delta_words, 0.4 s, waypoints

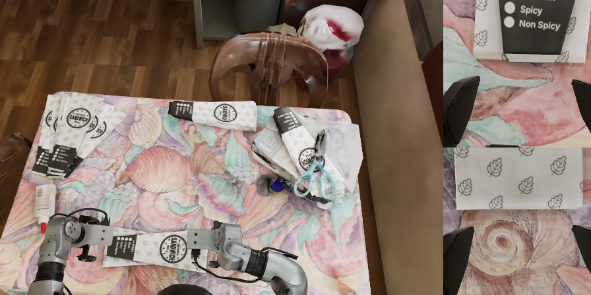R -14 1017 184, -25 97 1, 8 1 100, 82. L -341 1016 198, 21 98 0, -4 0 -100, 82. Camera 1061, 1 90 44, 100 -1 0

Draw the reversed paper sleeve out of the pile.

R right 1 down 14 near 1 tipaway 0 L down 14 near 3 tipnear 1
